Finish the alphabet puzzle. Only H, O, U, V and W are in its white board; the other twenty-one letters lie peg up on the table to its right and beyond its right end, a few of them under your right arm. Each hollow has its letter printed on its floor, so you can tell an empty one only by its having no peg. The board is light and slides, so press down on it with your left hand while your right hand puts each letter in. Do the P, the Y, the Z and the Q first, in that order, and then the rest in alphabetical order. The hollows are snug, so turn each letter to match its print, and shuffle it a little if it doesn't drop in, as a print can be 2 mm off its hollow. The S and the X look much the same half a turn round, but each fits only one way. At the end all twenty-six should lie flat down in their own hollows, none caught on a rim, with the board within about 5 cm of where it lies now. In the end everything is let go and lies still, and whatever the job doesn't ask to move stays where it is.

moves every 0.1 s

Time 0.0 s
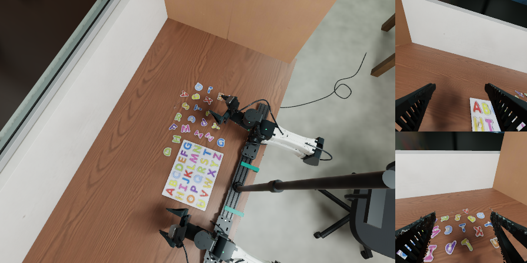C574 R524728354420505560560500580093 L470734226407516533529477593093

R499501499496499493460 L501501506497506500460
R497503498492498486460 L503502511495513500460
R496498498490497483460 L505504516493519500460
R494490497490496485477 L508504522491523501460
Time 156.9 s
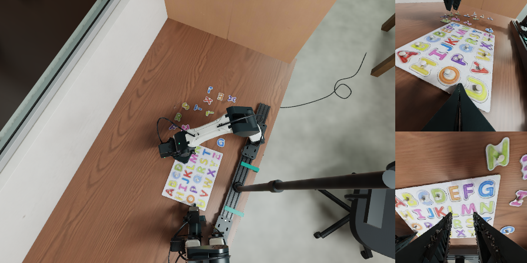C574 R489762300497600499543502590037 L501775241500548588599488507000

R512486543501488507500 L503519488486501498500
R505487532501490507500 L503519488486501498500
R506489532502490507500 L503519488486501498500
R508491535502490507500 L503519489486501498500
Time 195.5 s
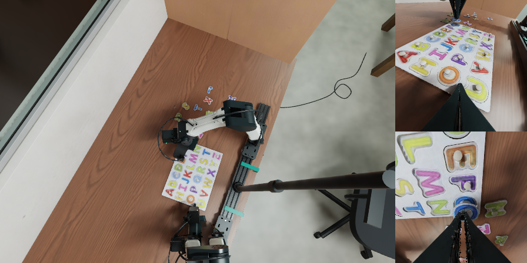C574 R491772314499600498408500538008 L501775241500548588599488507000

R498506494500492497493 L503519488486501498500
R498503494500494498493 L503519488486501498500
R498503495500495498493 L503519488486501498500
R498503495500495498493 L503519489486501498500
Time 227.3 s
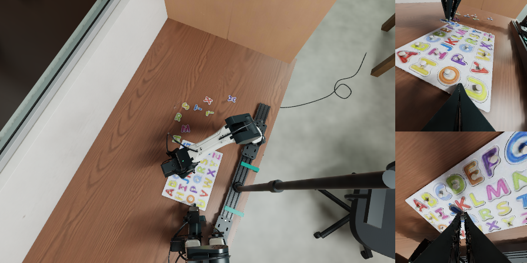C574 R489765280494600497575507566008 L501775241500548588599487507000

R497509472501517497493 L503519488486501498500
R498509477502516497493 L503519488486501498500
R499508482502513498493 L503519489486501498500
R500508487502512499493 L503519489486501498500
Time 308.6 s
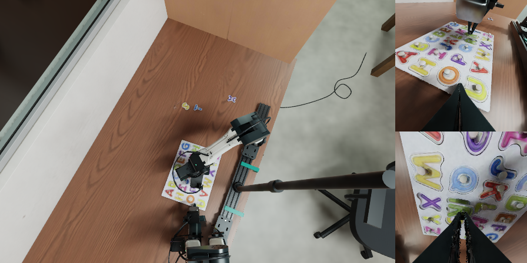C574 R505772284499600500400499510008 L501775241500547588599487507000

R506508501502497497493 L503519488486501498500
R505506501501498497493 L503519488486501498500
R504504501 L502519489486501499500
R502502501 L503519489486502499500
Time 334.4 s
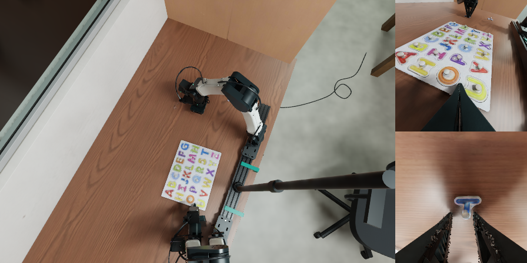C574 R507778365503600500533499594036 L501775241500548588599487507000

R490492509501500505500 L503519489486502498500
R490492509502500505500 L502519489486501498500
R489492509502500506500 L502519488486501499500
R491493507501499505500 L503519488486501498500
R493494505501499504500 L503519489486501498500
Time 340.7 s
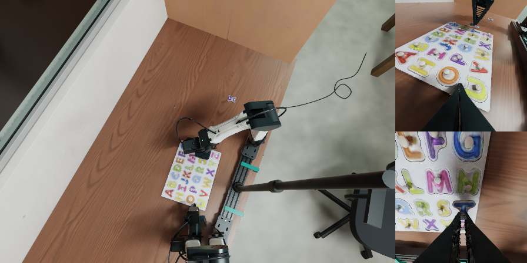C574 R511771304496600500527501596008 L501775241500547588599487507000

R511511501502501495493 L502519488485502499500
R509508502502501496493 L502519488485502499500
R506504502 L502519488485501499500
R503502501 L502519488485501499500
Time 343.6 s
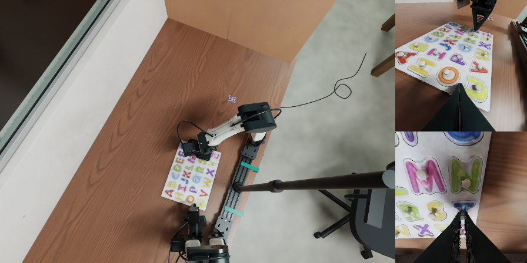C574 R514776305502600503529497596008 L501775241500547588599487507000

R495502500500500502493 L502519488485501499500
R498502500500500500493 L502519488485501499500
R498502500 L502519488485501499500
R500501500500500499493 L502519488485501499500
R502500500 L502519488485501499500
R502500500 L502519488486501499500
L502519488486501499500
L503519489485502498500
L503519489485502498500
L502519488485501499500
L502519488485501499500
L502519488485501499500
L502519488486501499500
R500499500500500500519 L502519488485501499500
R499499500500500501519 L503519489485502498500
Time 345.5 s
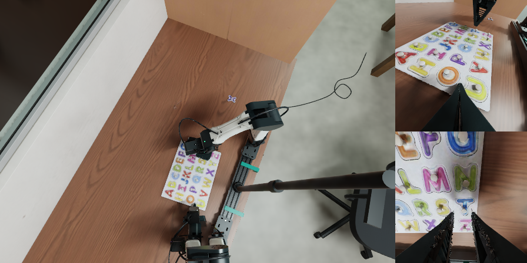C574 R513769304494600501534501594034 L501775241500547588599487507000

R497466517496523509506 L502519489485502499500
R499472526497525509500 L503519489485502499500
R505479535498524508500 L502519488486501499500
R510485539499522507500 L502519488486501499500
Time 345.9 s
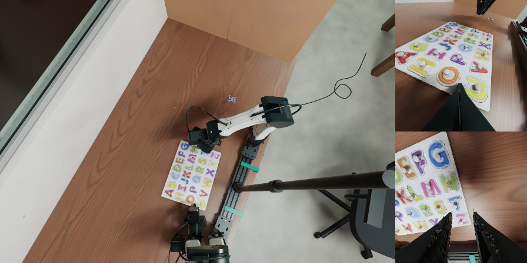C574 R515763312489599501555505583037 L501775241500547588599487507000

R510489539499519506500 L502519488485501498500
R511490539500517506500 L503519489486502498500
R512491540501516506500 L502519489485502499500
R512491539501515506500 L502519488485501499500
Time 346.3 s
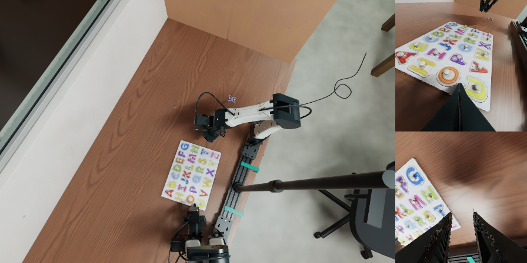C574 R520763326487599504572507569037 L501775241500547588599487507000

R512493540502514506500 L502519488486501499500
R513495540502512505500 L502519488486501499500
R514496540503512505500 L503519489485502498500
R513496541503511505500 L503519489485502498500
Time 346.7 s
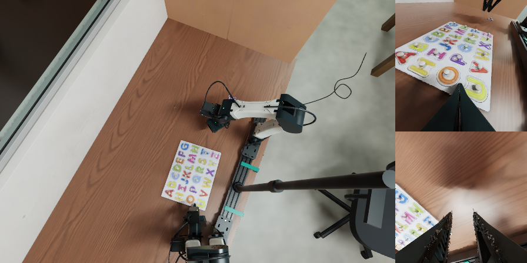C574 R526764338488599507584506554037 L501775241500547588599487507000

R513495541504511505500 L502519488486501499500
R513495542504511505500 L502519488486501499500
R514495541504511505500 L502519488486501499500
R515496542504511504500 L503519489485502498500
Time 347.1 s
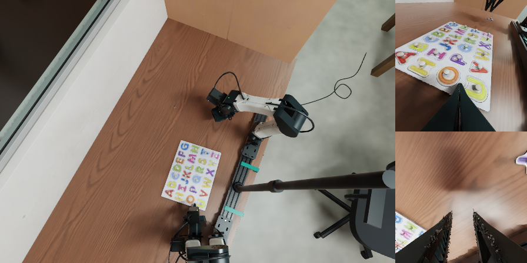C574 R533764352489599512592506539037 L501775241500547588599487507000

R515497541503510503500 L503519489485502498500
R516499540502511502500 L502519488486501499500
R515500541502511502500 L502519488486501499500
R512498543503511503500 L502519489486502499500
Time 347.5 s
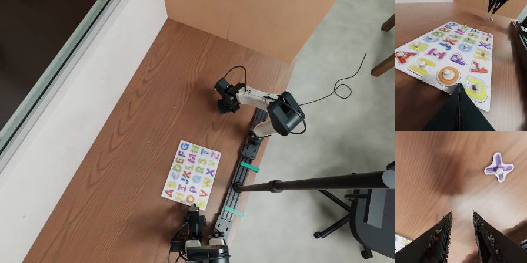C574 R541768362494599512597503523037 L501775241500547588599487507000

R511496545503511504500 L503519489485502498500
R511494548504512504500 L503519489485501498500
R511493547504511504500 L502519488486501499500
R510495543502512504500 L502519488486501499500
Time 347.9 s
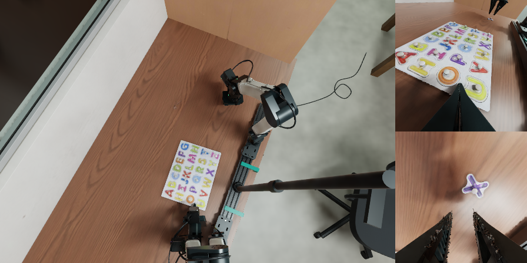C574 R548770374497599511600502506037 L501775241500547588599487507000

R509497539501513504500 L503519488486502498500
R507498534501512504500 L503519489486502498500
R504500526500513504500 L502519489485502499500
R501501521499514504500 L502519489485501499500
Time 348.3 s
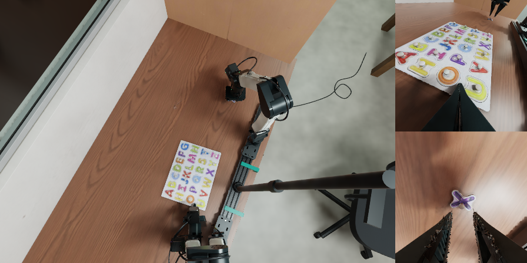C574 R552773379501600506600500493037 L501775241500547588599487507000

R499501518499514504500 L502519488485501499500
R498498517501512504500 L503519488485501498500
R497497514502509504500 L503519488485501498500
R496497513502506503500 L502519488485501499500
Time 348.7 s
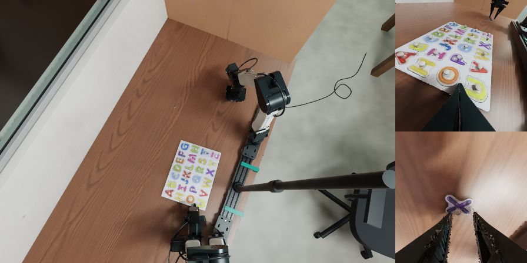C574 R553776379502600502599498484037 L501775241500547588599487507000

R496498512501504503500 L502519488485501499500
R496499512501503503500 L502519488485501499500
R496498513502502503500 L502519488485501499500
R496496513502502503500 L502519488485501499500
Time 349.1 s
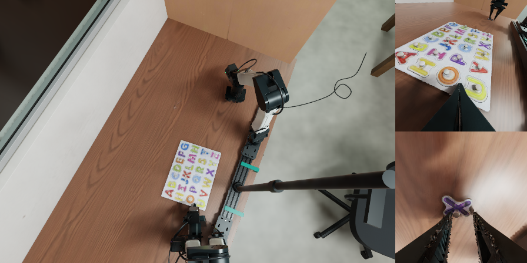C574 R553778379503600499598497483037 L501775241500547588599487507000

R496495513503502503500 L502519488485501498500
R496496512503502504500 L502519488485501498500
R496496512503502504500 L502519488485501499500
R496496512503502504500 L502519488485501499500
R496496512503502504500 L502519488485501499500
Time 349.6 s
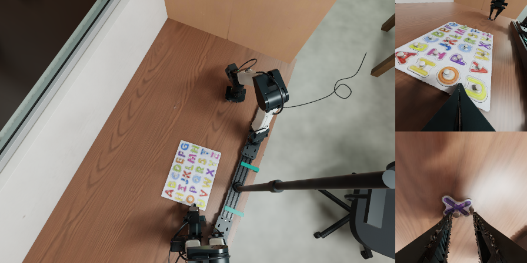C574 R553778379502600499598498482037 L501775241500547588599487507000

R496496512503501503500 L502519488485501499500
R497496509502501502500 L502519488485501499500
R498496505 L502519488485501499500
R499497502 L502519488485501499500
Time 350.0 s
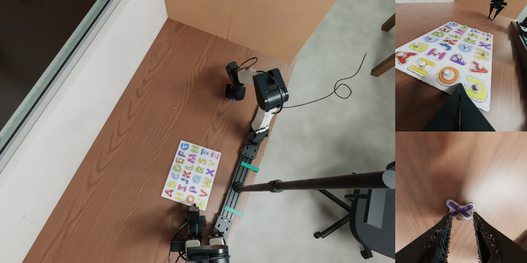C574 R552777382500600501598500481037 L501775241500547588599487507000

R500498500 L502519488485501498500
L502519488485501498500
L502519488485502499500
L502519488485501499500
L502519488485501499500
L502519488485501499500
L502519488485501499500
L502519488485501499500
R499498501 L502519488485501499500
R499498501 L502519488485501499500
L502519488485501498500
L503519488485501498500
L502519488485501499500
R500500500500500500463 L502519488485501499500
R500500499500500500463 L502519488485501499500
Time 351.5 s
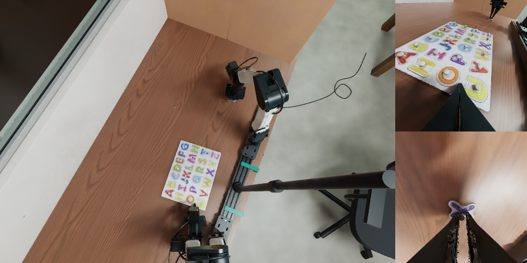C574 R552777382500600502598500481011 L501775241500547588599487507000

R500500500500500500487 L502519488485501499500
R500499500501500500494 L502519488485501499500
R497484506507497502493 L502519488485501499500
R494469512513495504494 L502519488485501498500
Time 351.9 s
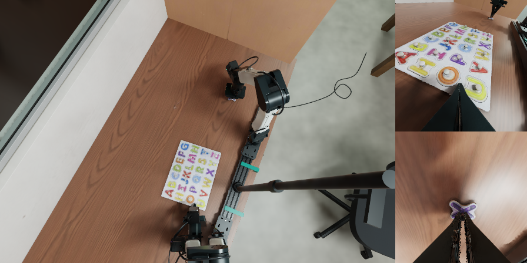C574 R552774384498600506598503481008 L501775241500547588599487507000

R492467509514488504494 L502519488485501498500
R492474502512481502493 L502519488485501499500
R491486487507475499494 L502519488485501499500
R488493474503472496493 L502519488485501499500
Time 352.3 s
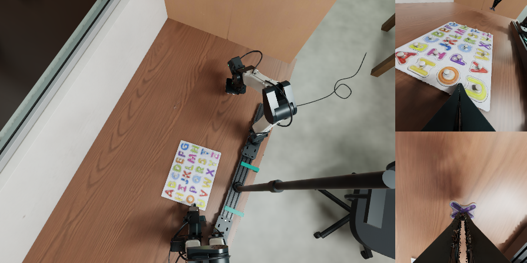C574 R549763386492597521599509496008 L501775241500547588599487507000

R488500466501470495493 L502519488485501499500
R488504465500470494493 L502519488485501499500
R489507465500470494493 L502519488485501499500
R489508465501470494493 L502519488485501498500
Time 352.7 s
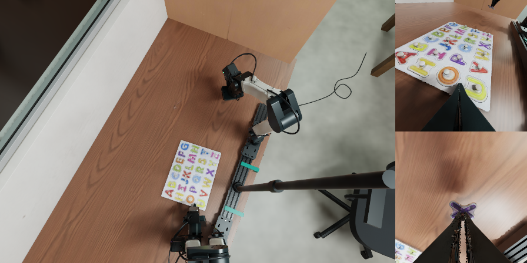C574 R543761376488597521597507525008 L501775241500547588599487507000

R491509464501471494493 L502519488485501498500
R492509464501471494493 L502519488485501499500
R492510465501471494493 L502519488485501499500
R493510466502471493493 L502519488485501499500
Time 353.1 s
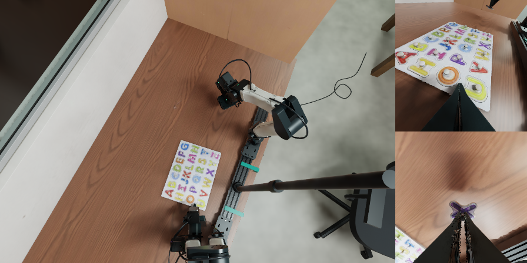C574 R538761366484597519586504551008 L501775241500547588599487507000

R494510466502471493493 L502519488485501499500
R495510466502472493493 L502519488485501499500
R495510466502472494493 L502519488485501499500
R495510466502472494493 L502519488485501498500
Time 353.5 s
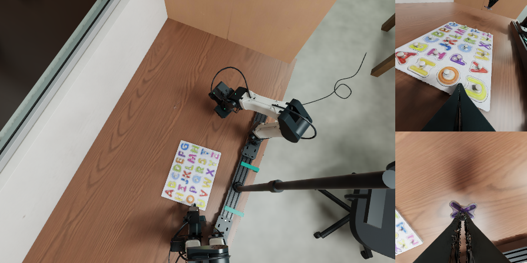C574 R533761356480596517568501574008 L501775241500547588599487507000

R496510466502472494493 L502519488485501498500
R496510465502472494493 L502519488485501499500
R497511465502473494493 L502519488485501499500
R498511466502473494493 L502519488485501499500
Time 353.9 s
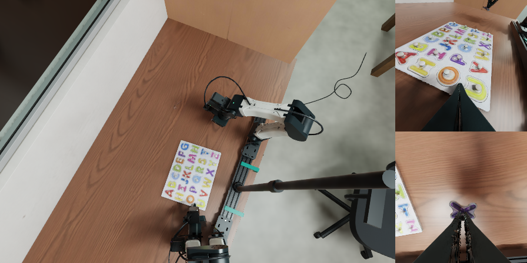C574 R528761344476596513544499590008 L501775241500547588599487507000

R499511466502473493493 L502519488485501499500
R499510467502473493493 L502519488485501499500
R499510467503473494493 L502519488485501498500
R499510468503473494493 L502519488485501498500
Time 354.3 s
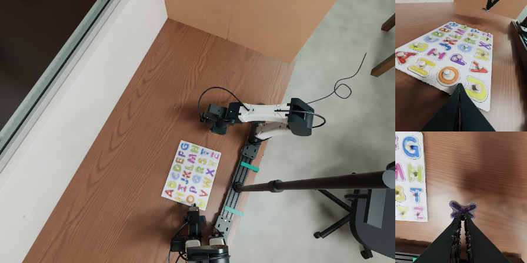C574 R525761333475597507517497599008 L501775241500547588599487507000

R500510468503473494493 L502519488485501499500
R500510468503473493493 L502519488485502499500
R499509469503472494493 L502519488485501499500
R497507469504472494493 L502519488485501499500
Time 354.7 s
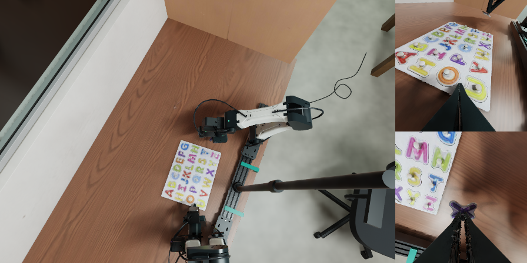C574 R524763321478598501489496599008 L501775241500547588599487507000

R495504470504472496493 L502519488485501498500
R494504470504472496493 L502519488485501499500
R495505470504472496493 L502519488485501499500
R495505470504472496493 L502519488485501499500
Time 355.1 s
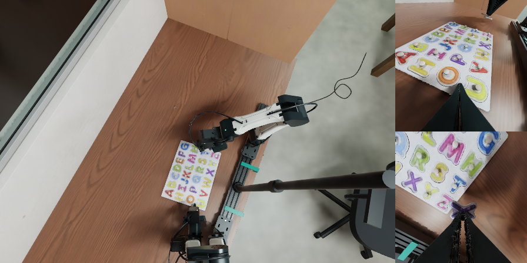C574 R522763311481598497461495592008 L501775241500547588599487507000

R495505470504472497493 L502519488485501499500
R495504470504471497493 L502519488485501499500
R496504470504471497493 L502519488485501498500
R495505469504471497493 L502519488485501498500
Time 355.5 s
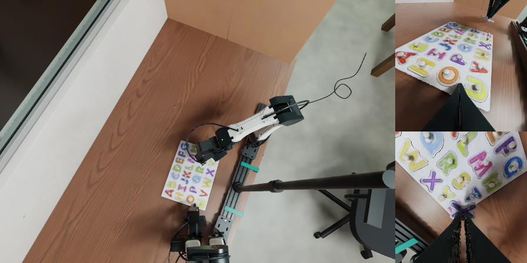C574 R520763300483598494437494578008 L501775241500547588599487507000

R497506470505471497493 L502519488485501499500
R497506470505471497493 L502519488485501499500
R498509471505470497493 L502519488485501499500
R498512471505470497493 L502519488485501499500
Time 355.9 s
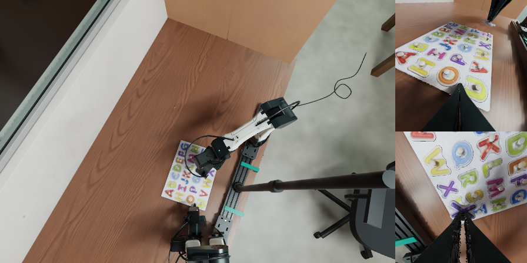C574 R519763290487599493418493557008 L501775241500547588599487507000

R500512481504478497493 L502519488486501499500
R501514484504480496493 L502519488485501498500
R500514485505482496493 L503519489485502498500
R501516483505482495493 L502519489485502499500
